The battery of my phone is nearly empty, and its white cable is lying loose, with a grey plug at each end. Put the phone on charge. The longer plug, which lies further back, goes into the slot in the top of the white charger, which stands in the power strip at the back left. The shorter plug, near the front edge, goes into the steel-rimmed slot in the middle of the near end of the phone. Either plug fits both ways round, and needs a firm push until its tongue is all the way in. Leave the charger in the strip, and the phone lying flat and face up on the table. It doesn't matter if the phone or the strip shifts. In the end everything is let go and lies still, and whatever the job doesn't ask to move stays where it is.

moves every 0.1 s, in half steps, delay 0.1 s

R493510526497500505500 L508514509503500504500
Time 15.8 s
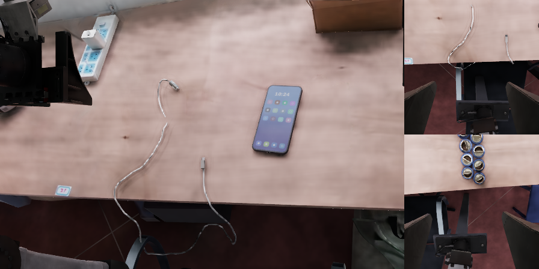C554 R534599315511586549598500478087 L400601345511588547597500478087

R484518552494500509500 L516526517505498505500
R464538595489502514500 L533550524510496508500
R447548623487504519500 L545562524516492511500
R427560635485508519500 L556578515520490510500
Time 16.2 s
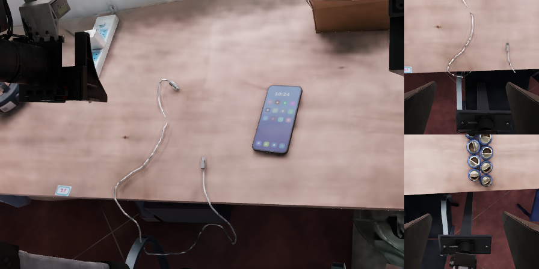C554 R529606328503591542598505481087 L405610351509585552597504476087

R419568634485510517500 L559588509524484509500
R406574623487512515500 L558596497526482507500
R400580614486514513500 L557598487527480505500
R393584599485514509500 L548598474531478500500
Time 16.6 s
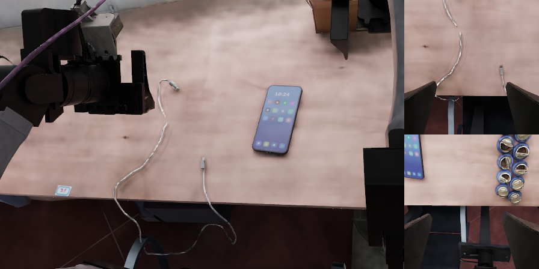C554 R514621348495595530597512479087 L418627353505577564597511479087

R388590592485514507500 L544598465532478496500
R383598576485514505500 L533598453533478491500
R381604566486514503500 L526596446534478487500
R378606551486514501500 L513590440531478484500
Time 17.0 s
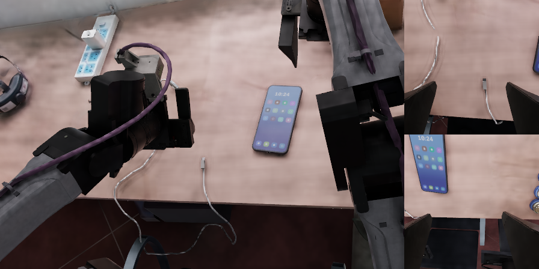C554 R494639360492598518596512476087 L428646347506563578598509485087

R378608543487514498500 L502584440531478482500
R398604530491514498500 L492572459522480486500
R419600524495512497500 L487564476515484491500
R460576512497512496500 L488544492507488495500
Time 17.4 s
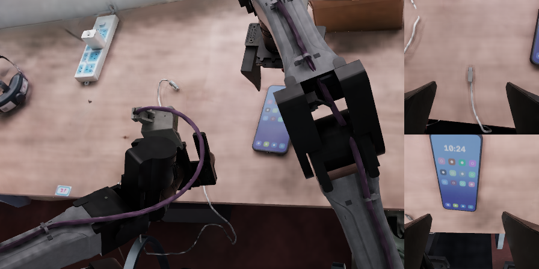C554 R475657366492599512596511473087 L430660339506551586600501492087

R488566500495510497500 L489538494502492500500
R501546496495508495500 L493522495
R503524495497504496500 L495510497
R502508502
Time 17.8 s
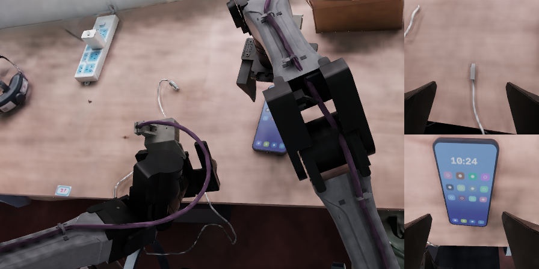C554 R474665366493599510595510470087 L428665338504551586600501495087

R502506500
hold
hold
hold
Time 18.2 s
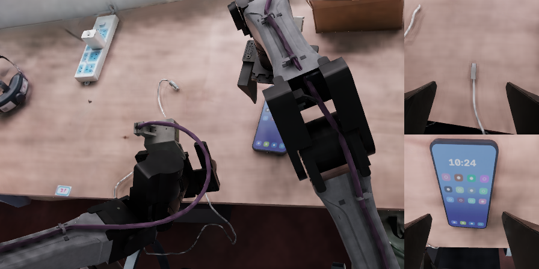C554 R474666366493599509595510469087 L428665338503550586600501495087

R500496502
R498496502
R498496502
R498496500
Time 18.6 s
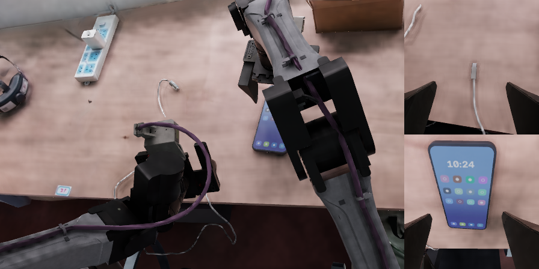C554 R474667366494599510595509469087 L428665338503550586600501496087

R496510503 L503520516500504498460
R495524503 L506542529501508496460
R494532499 L503560526496510501460
R495534495498498498500 L495564515491510508473
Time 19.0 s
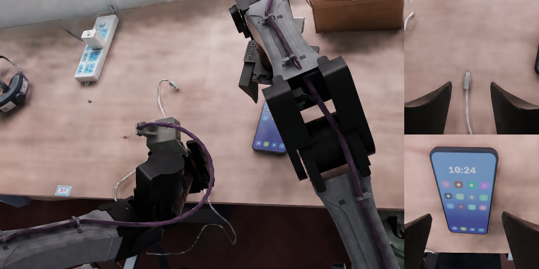C554 R474669367494599511594510469087 L430669343506546588600496496040

R495530495 L497540507491510508480
R497530495 L496520503493508505493
R497526496 L500506502496506503500
R499522494
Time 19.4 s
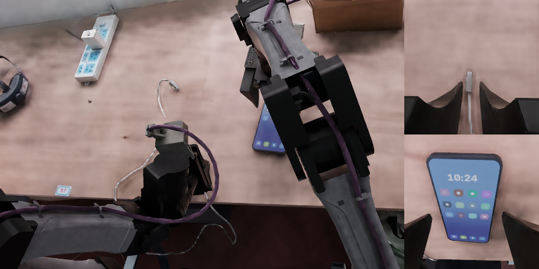C554 R473673367494599511595509469087 L430673343507549587600498493021

R495516497
R493516497
R489514498 L498500502498504502495
R488514500 L500500502500502502495
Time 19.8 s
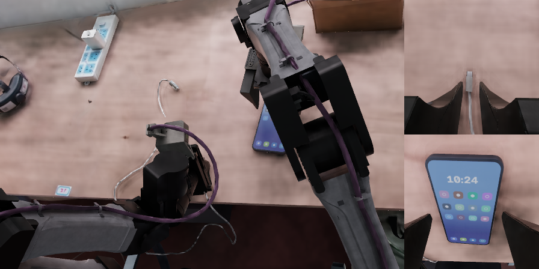C554 R473673367494599512595509469087 L429674343507550586600499492019

R490516500497500496500 L500498502500502500481
R492518502496500493500 L500498502500500500483
R496520501494500489500 L500498502500500500492
R500522502493500487500 L500498502500500500493
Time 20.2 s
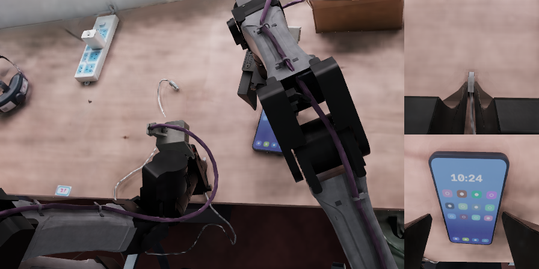C554 R472674366497599511595507469087 L430674343508550586600499491008

R503524504495500485500 L510484498500502500493
R503522504495500485500 L520468496500504502493
R503518504496500491500 L569466490503512504493
R501516504499500494500 L616468487507520503493
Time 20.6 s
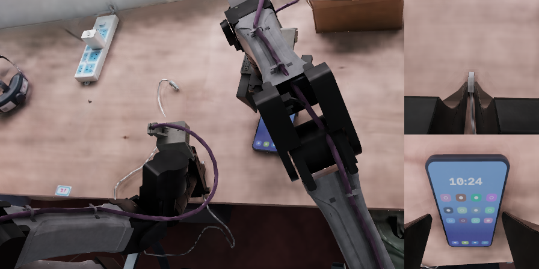C554 R472676367503600509595500469087 L431673341508554584599504488008

R503512504497500496460 L641476482507524505493
R502512500497500496460 L638488477504522507493
R500512502498500498460 L621490482503516505493
R500512500498500500460 L606490487505512503493
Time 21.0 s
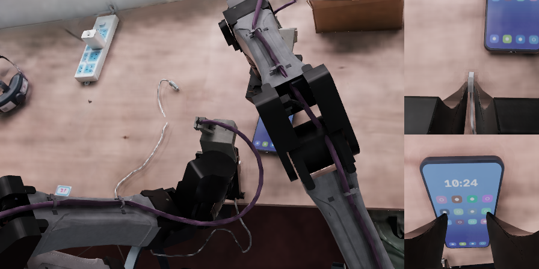C554 R472676367504600508595498469040 L454673336521555581595510469008

R500510500498500500460 L567500501506504499493
R498512498498500500481 L541510510
R496508499 L518506511505496497493
R496504499 L514496507504496497493
